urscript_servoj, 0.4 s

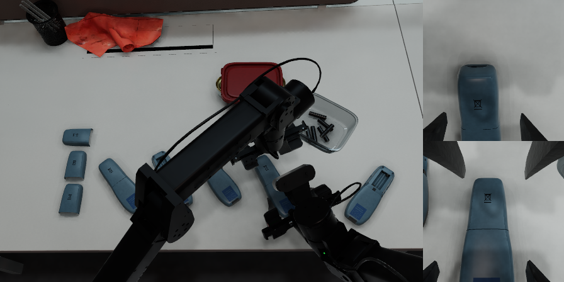R joints 44 87 27 22 15 10, 286 -74 51, 70 38 -60, 47 -88 0, 66. L joints -43 147 147 -85 -4 -70, 371 -39 62, 3 -2 -100, 44 -90 3, 57. Camera 13 8 882, 43 9 -90, 5 -100 -8
servoj([0.7597, 1.5244, 0.4752, 0.3895, 0.2565, 0.1730]) # right
rq_move(63) # right
servoj([-0.7489, 2.5703, 2.5717, -1.4874, -0.0661, -1.2166]) # left
rq_move(91) # left

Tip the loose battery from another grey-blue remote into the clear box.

rq_move(62) # right
servoj([-0.7490, 2.5656, 2.5576, -1.5161, -0.0510, -1.2492]) # left
rq_move(90) # left
